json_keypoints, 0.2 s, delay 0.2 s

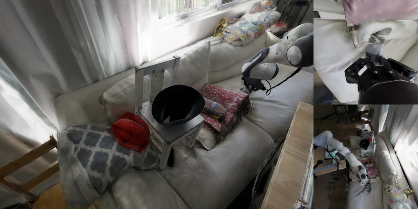R 418 -592 61, 11 -15 -98, 97 -17 14, 26. Camera 273 534 843, 53 -50 -69, -73 -68 -7
{"arm": {"points": [404.0, -573.4, 179.2, 395.3, -587.7, 58.2, 439.9, -595.7, 64.6]}}

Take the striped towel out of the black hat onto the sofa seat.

{"arm": {"points": [394.2, -571.8, 157.0, 400.0, -592.0, 38.4, 419.5, -595.0, 41.6]}}
